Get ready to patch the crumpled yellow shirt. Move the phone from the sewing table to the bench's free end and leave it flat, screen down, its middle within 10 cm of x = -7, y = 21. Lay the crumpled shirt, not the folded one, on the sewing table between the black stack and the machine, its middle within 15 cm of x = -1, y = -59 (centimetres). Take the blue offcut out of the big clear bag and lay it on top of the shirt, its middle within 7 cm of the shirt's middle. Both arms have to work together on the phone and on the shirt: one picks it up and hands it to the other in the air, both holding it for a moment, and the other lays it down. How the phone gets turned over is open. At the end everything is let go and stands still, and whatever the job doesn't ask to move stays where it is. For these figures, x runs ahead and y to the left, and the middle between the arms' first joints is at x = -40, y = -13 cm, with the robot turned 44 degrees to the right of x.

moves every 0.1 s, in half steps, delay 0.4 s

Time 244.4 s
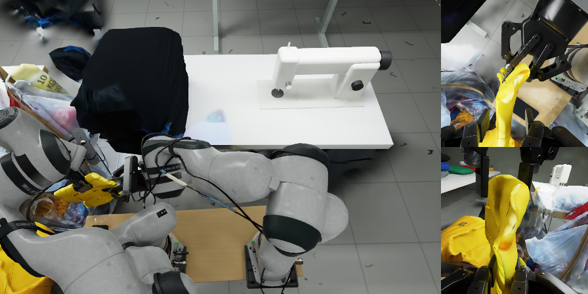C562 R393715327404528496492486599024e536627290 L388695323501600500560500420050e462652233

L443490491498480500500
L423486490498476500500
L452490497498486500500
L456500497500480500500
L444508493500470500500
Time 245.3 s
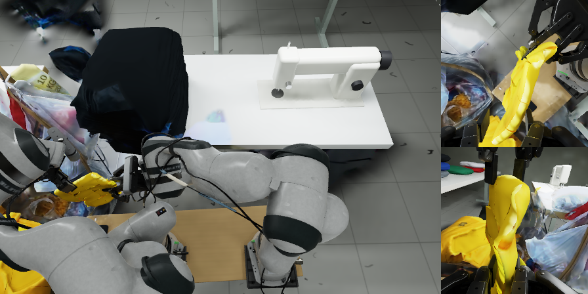C562 R393715327404528496492486599024e537627290 L375693321501600500573499431050e460646240

R549486510503500492490 L465530501500478500500
R553498512504500490490 L467530503500470500500
R547494513501502492490e535502467 L472528500500476500500
R549484510503502494490e543504460 L471532504500478500506
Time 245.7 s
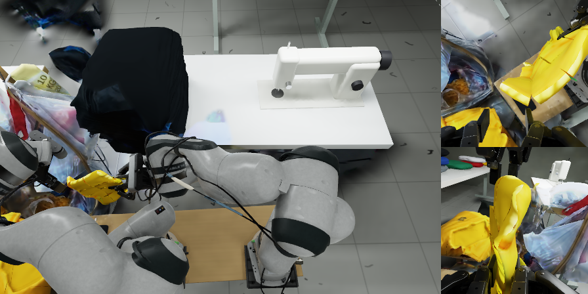C562 R399714329405531497492485599024e542626287 L364698320501600500586499450050e458641247

R555494513504500490490 L471532506502470500506
R547494513503500492490 L475530502502476500505
R549488512503500494490 L473532504500476500500
R553494512504500490490 L469534505500468500500
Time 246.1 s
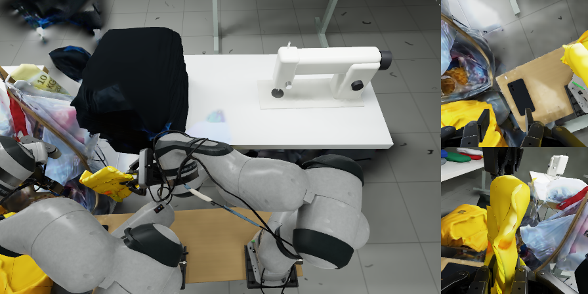C562 R409712332407536499492483598024e552626282 L358704320501600499594499465051e456637252

R547492513501502492490 L473532502500478500500
R547486509501500494490 L473534506500478500500
R555494513504500488490 L473532504502470500500
R548492516503502492490 L475530502500476500500
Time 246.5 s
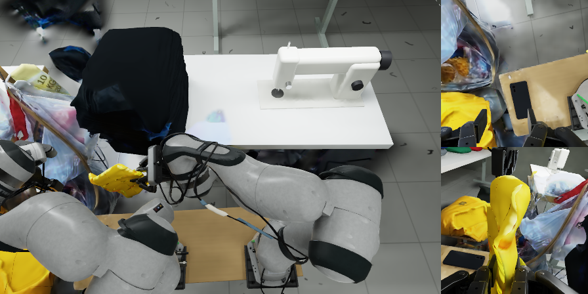C562 R418711334409540500492481598024e558627277 L354709320500600500598499481056e455635255

R549486510503502494490 L475534504500476500505
R554494515504500490490 L475530504502468500505
R548494518504500490490 L478528501502478500500
R548484516503500492490 L479534503502478500500
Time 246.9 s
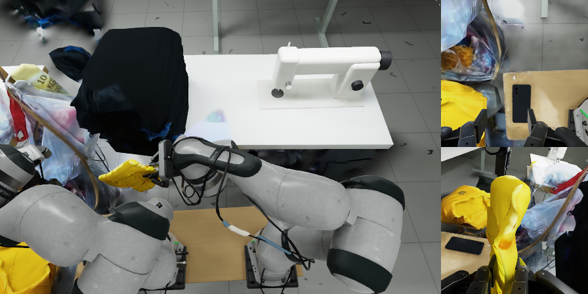C562 R430708338412547502491480598024e569631273 L347717320501600500600499503056e451632261

R553492522504502488490 L477532505502470500500
R546492519502502490490 L479530503502476500500
R546486517503500492490 L479532503500476500500
R549488526504502488490 L481532503502468500500
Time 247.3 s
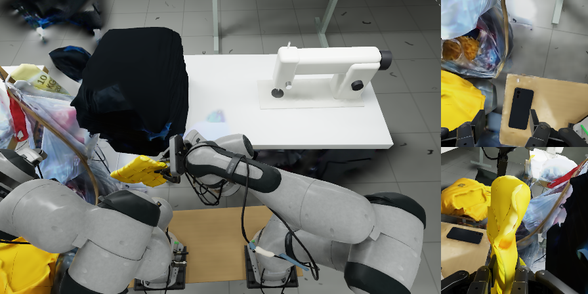C562 R440706341414551504491477597024e578635266 L343723320501600500598499521061e447630266

R545488525504502490490e491516454 L484528501502478500500
R545486523504500490490 L483532505502478500500
R546490531506502487490 L483532505502468500500
R540488528504502488490 L484530501502476500500
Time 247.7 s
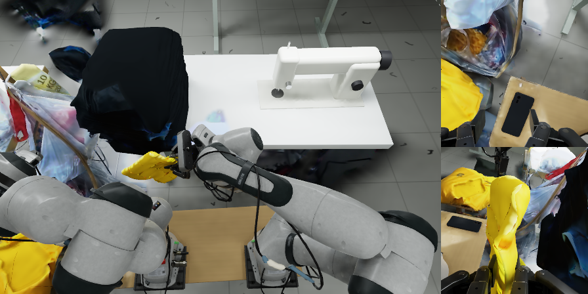C562 R450704345418557507491475596024e581640258 L339729321500600501592499540061e443628270

R538482526504500490490 L483532503502478502500
R543484535504502488490 L483530503502470502500
R539486534504502490490 L486528502502476500500
R536484532504500488490 L485534504502476500500
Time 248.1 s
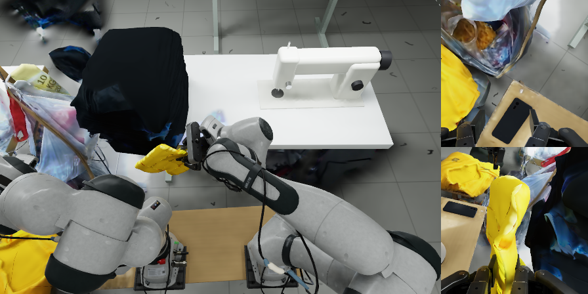C562 R460702351423563510490473596024e579643250 L336736321500600502583499556061e439627273

R539486538506502487490 L481532503502468500500
R535486536504502488490 L486528502502478500500
R533486535502500488490 L485530504502478500500
R536484544504500486490 L483528503504468501500
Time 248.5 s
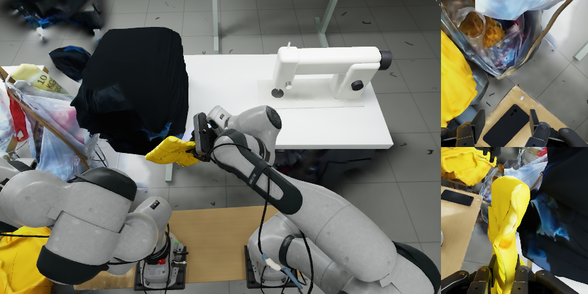C562 R468699357428568513489471595024e575643247 L333742321499600503571499570061e435627277

R532484541504502488490 L486528502502476500500
R531486537504502488490 L487528504502478500500
R534486542506502487490 L487524504502470500500
R530486539504502488490 L488520500502476500500
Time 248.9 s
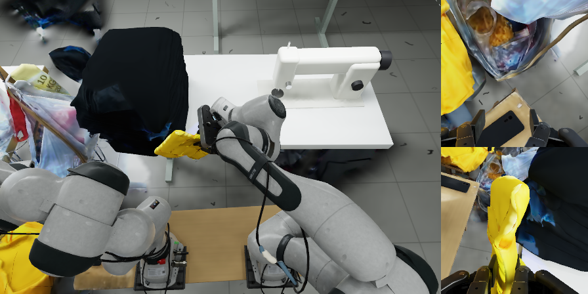C562 R475697364434574516488469594024e572642246 L331747322498600504556498583061e431626280

R528488543504500488490 L488524502502476500500
R530488551506500487490 L487522504504468501500
R527490545504502488490 L490518502502478500500
R521490546502500488490 L491520505502478500500
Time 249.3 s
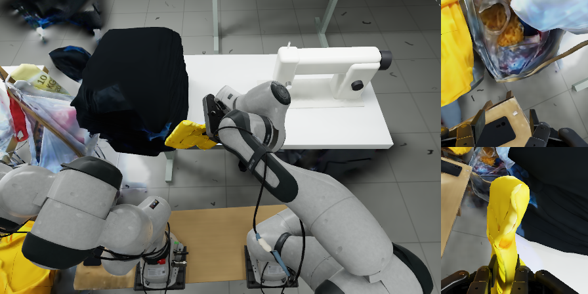C562 R483694373441579520487466593024e567639248 L328753322497600504540497592061e426626283

R522492554506500487490 L489518504504468501500
R519492549505502491490 L490516500502476500500
R514498551504502490490 L491520503502478500500
R515496557506500487490 L491516505504468501500
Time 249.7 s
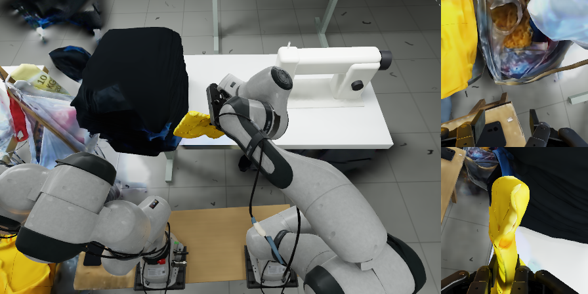C562 R489692381448583523485465592024e563636253 L326757323496600505523496597061e423627285

R514496553504502488490 L491516503504476501500
R508500556504502490490 L492518501502478500500
R507502560506500489490 L491516503504470499500
R504500551504500490490 L491514503502476500500
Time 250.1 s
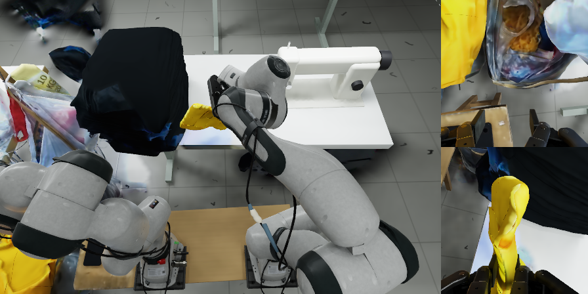C562 R493690391455585527483463591024e559632259 L325760323495600506504494600061e420627287

R500506555502500490490 L491514505504476501500
R501502561504502488490 L489514504504468501500
R498502552503502492490 L494514501502478498500
R495508556503500492490 L494514501502478500500
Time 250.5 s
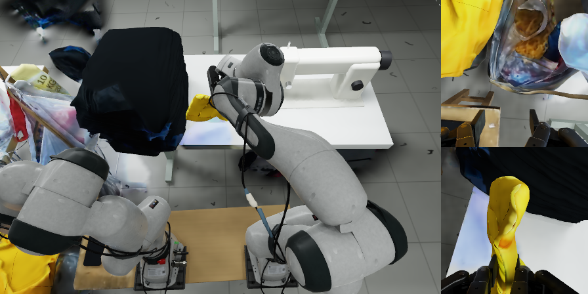C562 R495691402462588530482461590024e555629267 L324763324494600507485492599061e417627288

R497506560505500491490 L491512505504468501500
R496506552503502492490 L491512503504476501500
R493510558503502492490 L493516503502478498500
R496506562505500491490 L491512505504468501500
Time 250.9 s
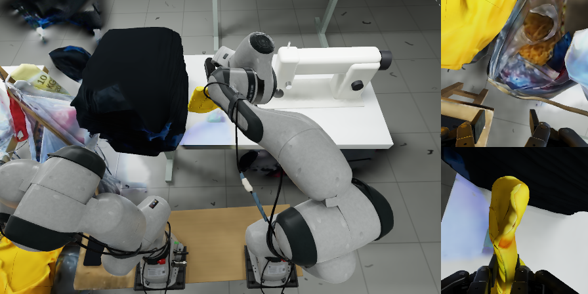C562 R496692413468589532480461590024e550627277 L323766324493599508468490594061e415628290

R496504552503500492490 L493510503502476500500
R493510556501502492490 L495512503504478501500
R496506562504502490490 L493514503504470499500
R494504552503500492490 L492512501502476500500
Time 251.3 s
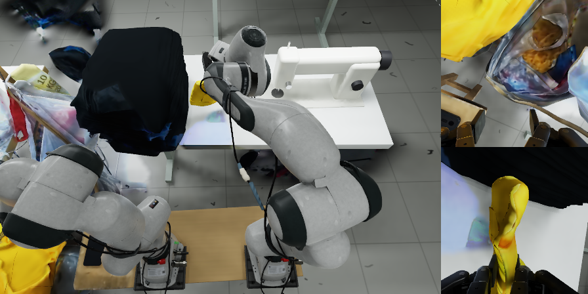C562 R496693423474590535478459589024e547626285 L321768325491599509450488586061e413628291

R493512556503500492490 L493512503502476500500
R497508560505502491490 L491510503504468501500
R494508552503502492490 L494510501504478501500
R496532542507500495490 L493514503502476500500
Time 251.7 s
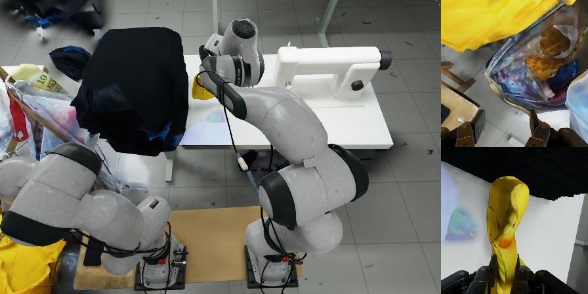C562 R495694435480591537477459588024e544627295 L320770325490599509435486575061e411629293

R501544533513500494490 L493512503504466501500
R503564509517502497490 L491516503504462501500
R502572486516500502490 L491518503504462501500
R508562463517498505490 L491516503506462499500
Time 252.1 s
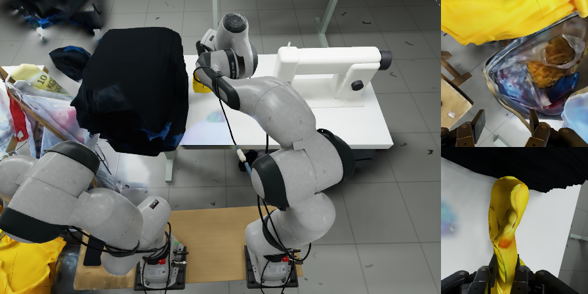C562 R495697445485591540475458587024e541628304 L319772326488599509423485561061e409630294

R514568450514500504490 L491514505506462499500
R516568452514500504490 L491516505504462501500
R511548455516500504490 L491516505504462501500
R516542446514500504490 L491516505504462501500
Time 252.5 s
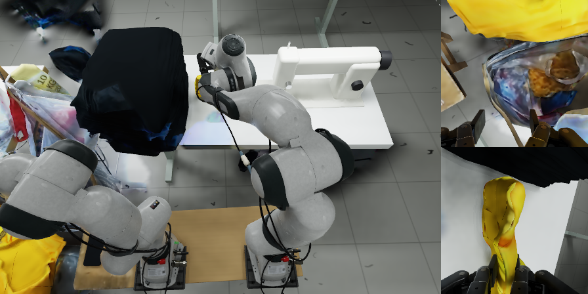C562 R495707446486585550475448582024e541628304 L318775327486599509409484538061e407631296

R517544440512500504490 L490516500504462499500
R520546436510502504490 L490516502504462501500
R523550431506502503490 L491516505504462501500
R518546450 L496510501502478500500
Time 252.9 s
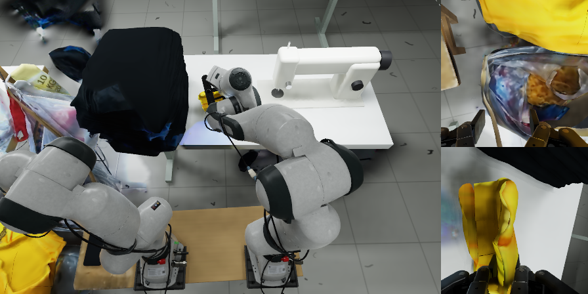C562 R498718437483579559477438575024e543627297 L317778328484598508402483511061e405632299

R518550452498502500490 L496508501502480500500
R515546456498502500490 L492508499504476501500
R518550446500500500490 L494512501502476500500
R515550456 L496508501502486500500
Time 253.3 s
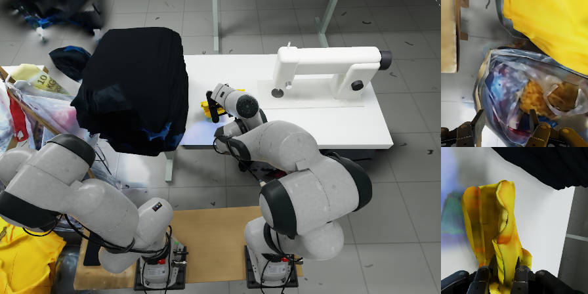C562 R501720427480571567479430568024e544626289 L316780329482598506403483485061e403633302

R512552463494502497490 L494504501500488500500
R512554463492502497490 L494504497502486500500
R515556458494502499490 L496506499502488500500
R515558458490502498490 L496506501502490500500
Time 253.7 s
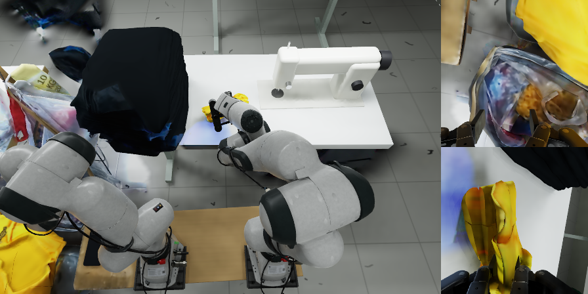C562 R502721421479567571480426564024e544626284 L315782329481598505406484471061e402634304

R514560462490502498490 L496506501500490500500
R514562462488502496490 L496506501500490500500
R515564458488500496490 L496506499500492500500
R515566458488500496490 L496504497502492500500
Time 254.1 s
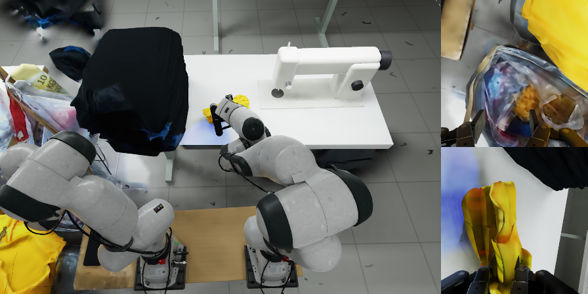C562 R503721419478564574481423561024e542626282 L314782329481598505408484463061e401635305

R514564464486500496490 L496502497
R511564469484502496490
R511564471484502496490
R511564471484502496490
